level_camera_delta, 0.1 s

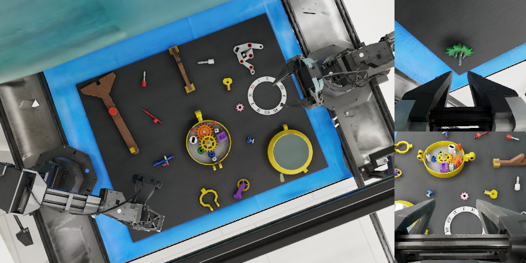R 235 1156 199, -77 57 -30, -37 0 93, 56. L -185 1270 -171, -9 98 -19, 96 3 -27, 20. Camera 1361, 0 100 8, 100 0 0

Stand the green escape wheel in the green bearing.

R500500500500500500500 L499502500500500500501
